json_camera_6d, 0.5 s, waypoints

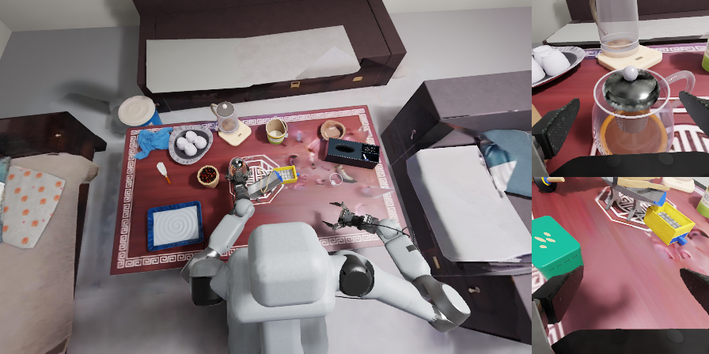R 305 179 1284, -74 -18 65, 40 -89 21, 100. L -163 -63 1432, -19 -72 66, 98 -18 8, 100. Camera 1411, 0 -37 -93
{"right": {"position": [0.305, 0.179, 1.284], "rotation": [-0.543, -0.413, -0.731, 0.398, -0.893, 0.209], "gripper": 0.100}, "left": {"position": [-0.163, -0.063, 1.432], "rotation": [-0.062, -0.666, -0.743, 0.979, -0.184, 0.083], "gripper": 0.100}}

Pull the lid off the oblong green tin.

{"right": {"position": [0.205, 0.250, 1.303], "rotation": [-0.775, -0.047, -0.630, -0.176, -0.942, 0.287], "gripper": 0.100}, "left": {"position": [-0.110, 0.027, 1.352], "rotation": [0.053, -0.640, -0.767, 0.976, 0.196, -0.096], "gripper": 0.100}}
